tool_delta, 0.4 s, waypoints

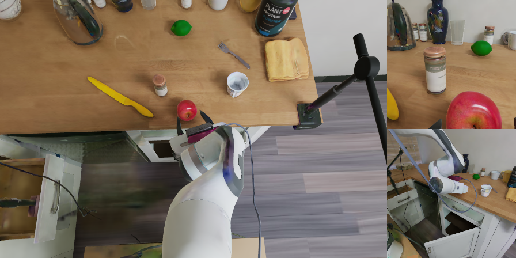R 4 850 310, -28 46 84, 95 -1 32, 79. Camera 1456, 2 95 30, 100 -2 0

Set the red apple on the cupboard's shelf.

R493500533500497501501
